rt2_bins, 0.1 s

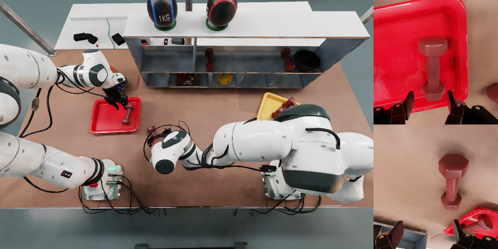R 203 186 135, 60 24 -77, -45 89 -7, 77. L 375 443 113, -34 -6 -94, -10 -99 10, 54. Camera -46 20 935, 35 1 -94, 0 -100 -1

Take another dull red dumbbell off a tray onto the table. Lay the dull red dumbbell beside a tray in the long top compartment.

0 126 134 118 128 128 130 34 128 128 129 128 128 128 97
